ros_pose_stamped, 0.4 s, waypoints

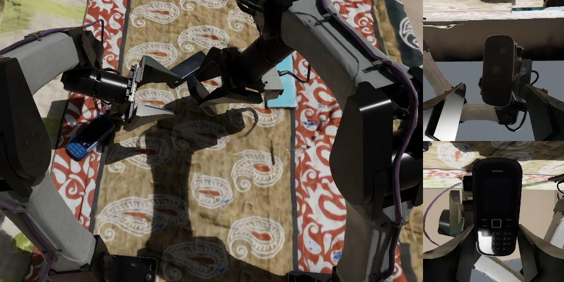R 351 59 135, -22 64 -73, -95 -31 2, 52. L 344 122 115, 1 -87 -48, 100 0 1, 77. Camera 57 -2 646, 35 6 -94, 8 -100 -4
right_pose: {position: {x: 0.3506, y: 0.0587, z: 0.1346}, orientation: {x: -0.753, y: 0.548, z: 0.300, w: 0.209}}
right_gripper: {position: 0.0517}
left_pose: {position: {x: 0.3442, y: 0.1222, z: 0.1149}, orientation: {x: 0.611, y: 0.608, z: -0.355, w: 0.363}}
left_gripper: {position: 0.0771}

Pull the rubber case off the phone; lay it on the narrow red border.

right_pose: {position: {x: 0.3485, y: 0.0601, z: 0.1462}, orientation: {x: -0.743, y: 0.545, z: 0.323, w: 0.216}}
right_gripper: {position: 0.0106}
left_pose: {position: {x: 0.3422, y: 0.1195, z: 0.1214}, orientation: {x: 0.620, y: 0.603, z: -0.339, w: 0.370}}
left_gripper: {position: 0.0781}
